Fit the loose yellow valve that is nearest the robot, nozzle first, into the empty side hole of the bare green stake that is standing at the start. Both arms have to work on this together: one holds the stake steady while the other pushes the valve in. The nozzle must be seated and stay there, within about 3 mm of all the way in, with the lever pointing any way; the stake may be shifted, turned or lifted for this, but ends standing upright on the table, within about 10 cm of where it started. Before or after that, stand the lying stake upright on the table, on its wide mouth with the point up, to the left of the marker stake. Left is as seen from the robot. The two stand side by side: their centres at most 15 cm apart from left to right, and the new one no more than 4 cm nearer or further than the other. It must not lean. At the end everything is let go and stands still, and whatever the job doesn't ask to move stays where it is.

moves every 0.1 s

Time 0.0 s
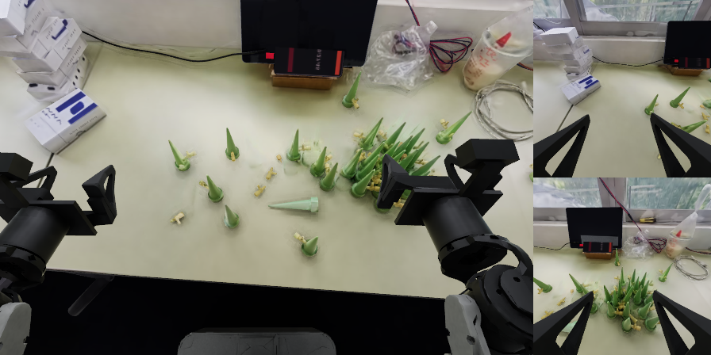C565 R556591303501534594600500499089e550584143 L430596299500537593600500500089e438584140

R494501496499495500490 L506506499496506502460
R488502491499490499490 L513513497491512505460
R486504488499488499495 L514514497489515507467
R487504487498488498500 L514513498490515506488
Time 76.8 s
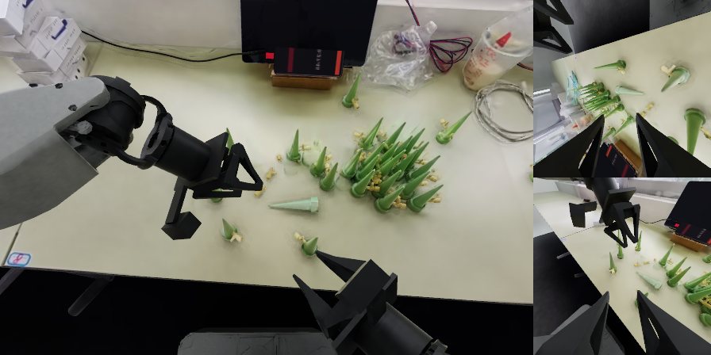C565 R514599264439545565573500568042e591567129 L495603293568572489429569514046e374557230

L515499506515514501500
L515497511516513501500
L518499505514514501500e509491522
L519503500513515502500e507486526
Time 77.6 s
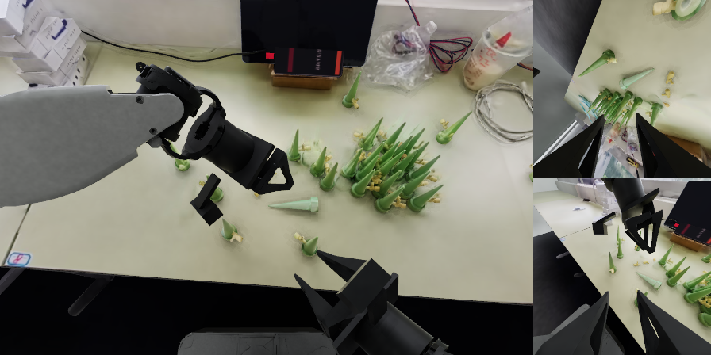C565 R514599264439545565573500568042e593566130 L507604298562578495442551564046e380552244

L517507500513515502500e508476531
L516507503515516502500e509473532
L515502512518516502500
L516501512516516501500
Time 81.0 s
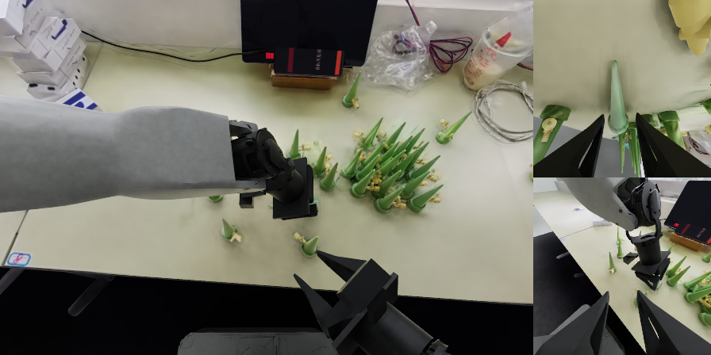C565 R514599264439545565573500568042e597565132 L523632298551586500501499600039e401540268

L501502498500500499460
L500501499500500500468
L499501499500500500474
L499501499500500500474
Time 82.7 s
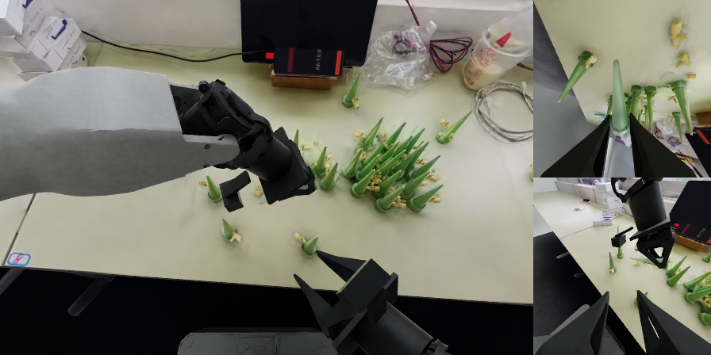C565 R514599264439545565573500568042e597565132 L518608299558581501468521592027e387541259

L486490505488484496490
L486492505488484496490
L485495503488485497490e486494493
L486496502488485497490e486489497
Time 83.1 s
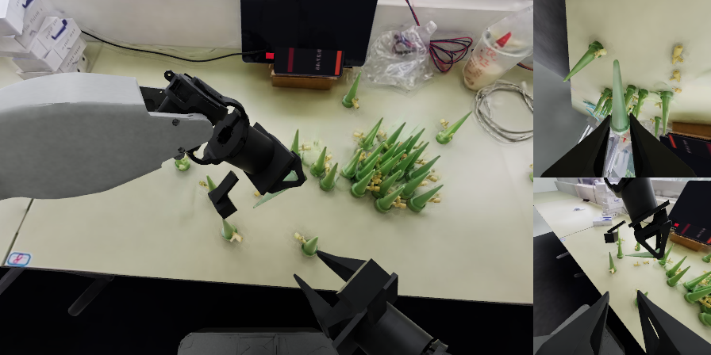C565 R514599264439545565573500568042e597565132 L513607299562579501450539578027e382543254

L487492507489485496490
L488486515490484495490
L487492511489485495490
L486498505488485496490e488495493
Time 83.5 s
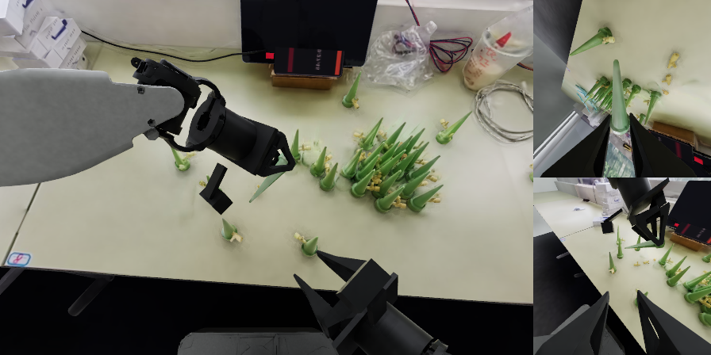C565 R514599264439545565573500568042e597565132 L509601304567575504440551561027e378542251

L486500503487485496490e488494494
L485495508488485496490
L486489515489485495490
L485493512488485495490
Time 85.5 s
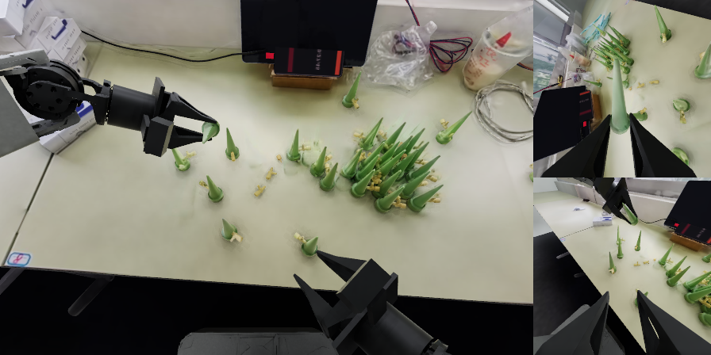C565 R514599264439545565573500568042e597565132 L477599320584554511466566433027e363539235

L478499513485488495490e497503492
L478500513485489494490e497504492
L478503512484489493490
L476506510484490495490
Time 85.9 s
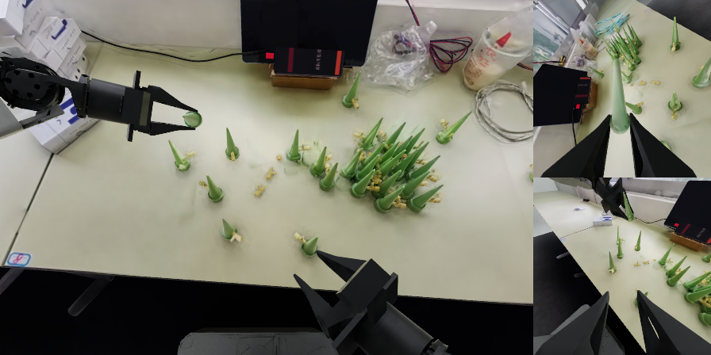C565 R514599264439545565573500568042e597565132 L470598324586549512481554418027e362540233

L476503513485490495490
L476500515485489494490
L477502516485489494490
L477506513485490494490
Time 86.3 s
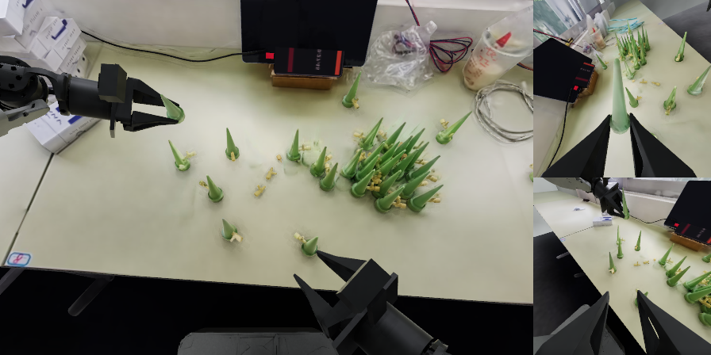C565 R514599264439545565573500568042e597565132 L461600328588545513497535406027e361540232

L478514512484490494490
L481519511484490494490
L487528509488492495490
L496534505491494496490
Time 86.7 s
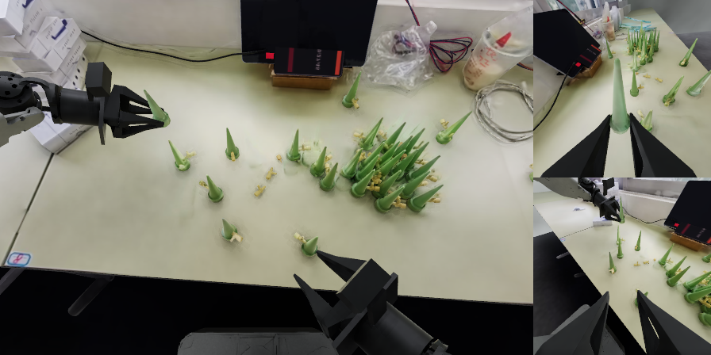C565 R514599264439545565573500568042e597565132 L451609333589541517513513402027e363544232

L502535503492496496490e520524501
L503532502494497496490e520523500
L504528501496497497490
L503523499496498498490
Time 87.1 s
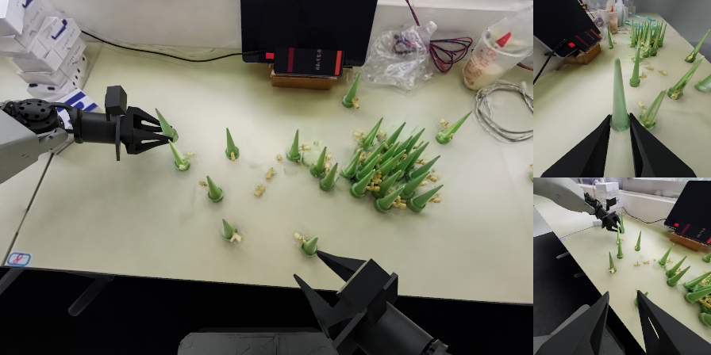C565 R514599264439545565573500568042e597565132 L451623332590540517517503401027e370551232

L502515503498498498490
L501510504499499498490
L501507504499499498490
L502504503
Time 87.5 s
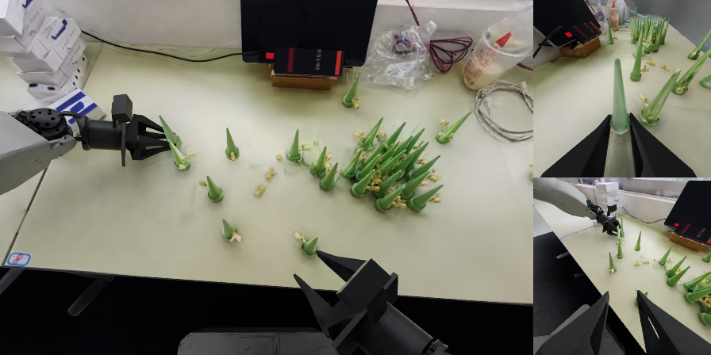C565 R514599264439545565573500568042e597565132 L451628333591539517518501402027e373554233

L502504503
L502504503
L502505503
L502505502
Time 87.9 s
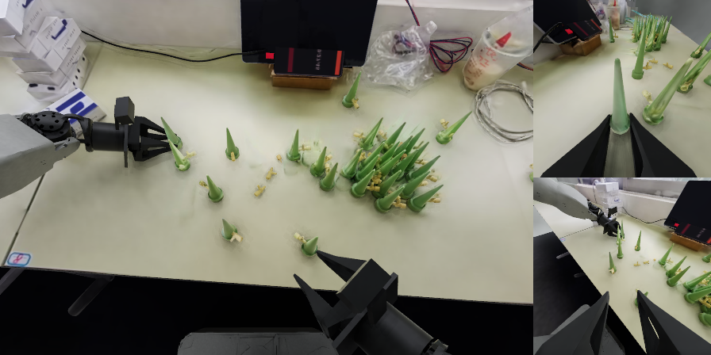C565 R514599264439545565573500568042e597565132 L451630333591539517518501402027e374555233

L502504501
L502502501
L501499502
L501498502
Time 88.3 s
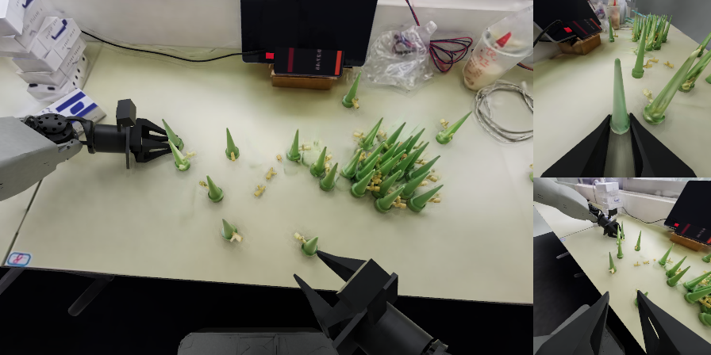C565 R514599264439545565573500568042e597565132 L451631333591538517518501402027e375556234

L501498502
L501498502
L501498502
L501499502
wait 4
L500500500500500500516
L499500500500500500516
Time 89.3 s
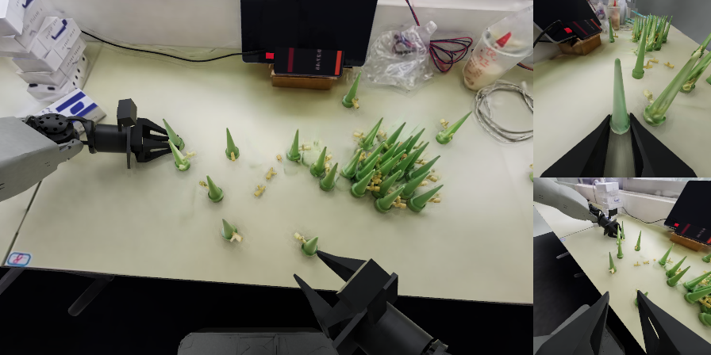C565 R514599264439545565573500568042e597565132 L452631333591538517518501402028e375556234

L500500500500500500514
hold
hold
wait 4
L487492498
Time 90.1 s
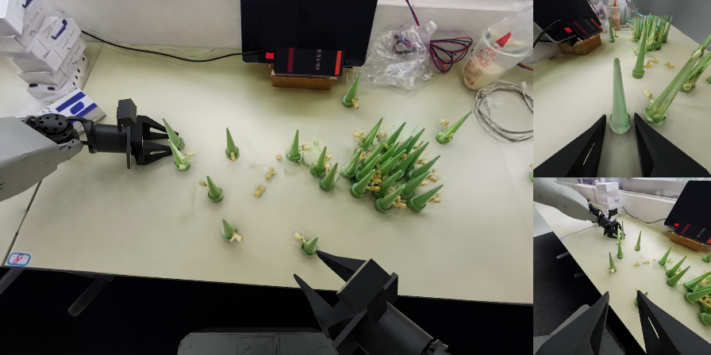C565 R514599264439545565573500568042e597565132 L452631333591538517518501402041e375555233

L475486495
L469484495
L473490500
L472482497
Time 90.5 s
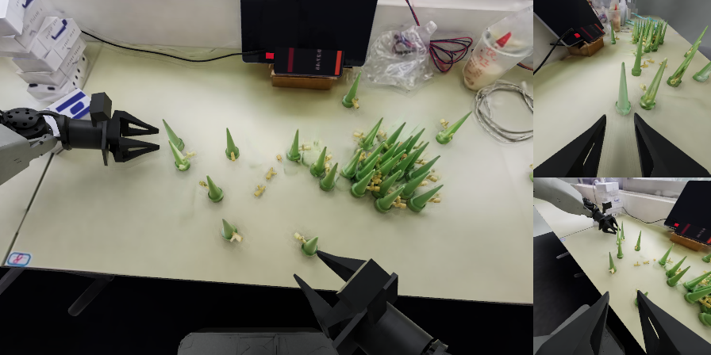C565 R514599264439545565573500568042e597565132 L443626332591538518519501402041e370552231

L469470494
L479477495
L484490501
L494500501
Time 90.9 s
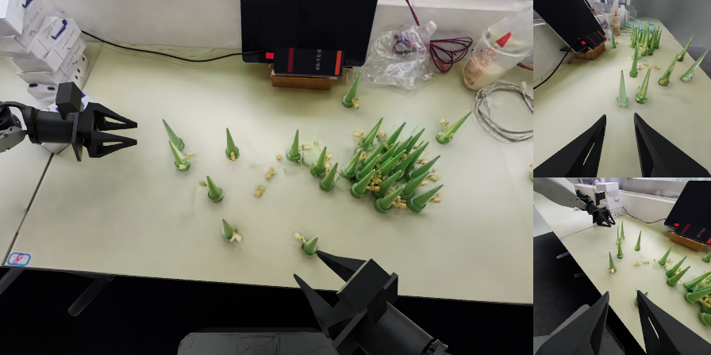C565 R514599264439545565573500568042e597565132 L434618331591538517518501402041e363547228

L502501499
L503500499
hold
hold
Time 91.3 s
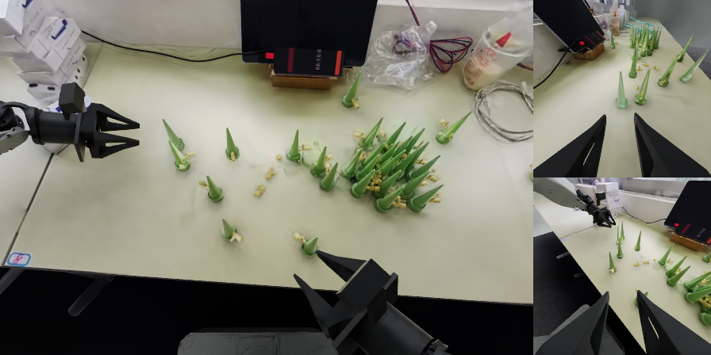C565 R514599264439545565573500568042e597565132 L436618330591538517518501402041e363547228

L498500501
hold
hold
hold
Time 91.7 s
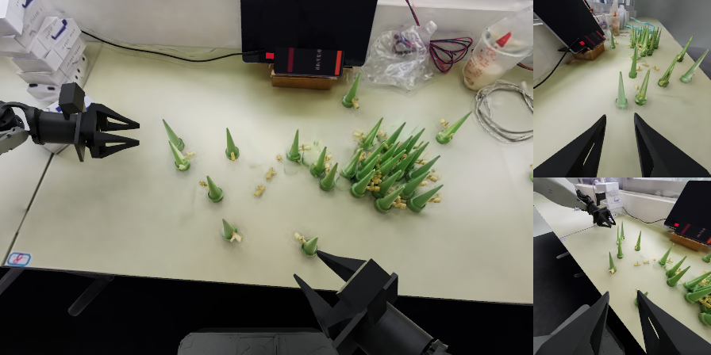C565 R514599264439545565573500568042e597565132 L436618330591538517518501402041e363547228

hold
hold
hold
hold
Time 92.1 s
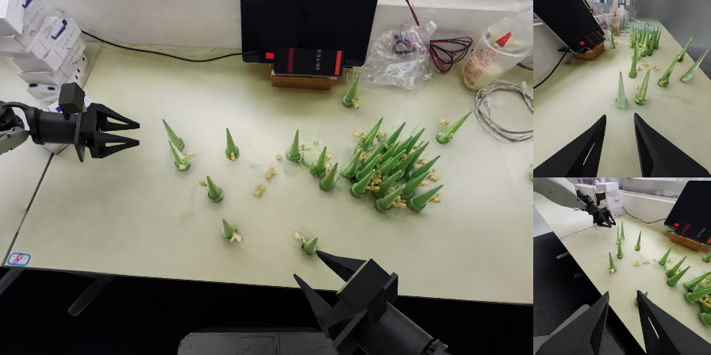C565 R514599264439545565573500568042e597565132 L436618330591538517518501402041e363547228

hold
hold
hold
hold
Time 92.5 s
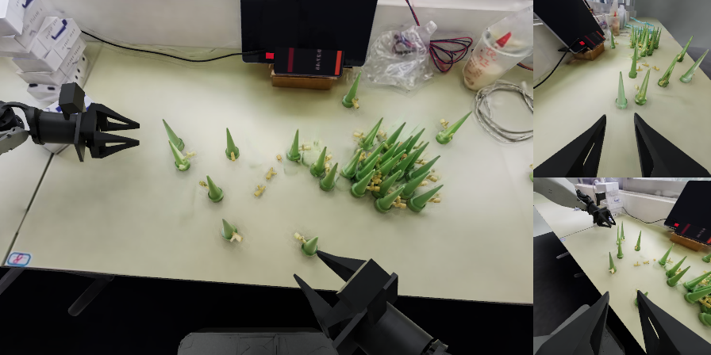C565 R514599264439545565573500568042e597565132 L436618330591538517518501402041e363547228

done
